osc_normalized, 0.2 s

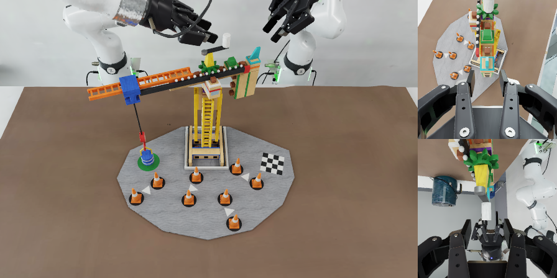R 444 -14 477, -22 84 -50, -97 -25 1, 50. L 395 148 442, 20 -54 -82, -94 -33 -1, 40. Camera 1055 -45 890, -59 4 -81, 3 100 3

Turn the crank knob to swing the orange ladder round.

[-0.016, 0.069, -0.038, 0.000, 0.000, 0.000, -0.14, 0.014, -0.044, -0.062, 0.000, 0.000, 0.000, 0.09]
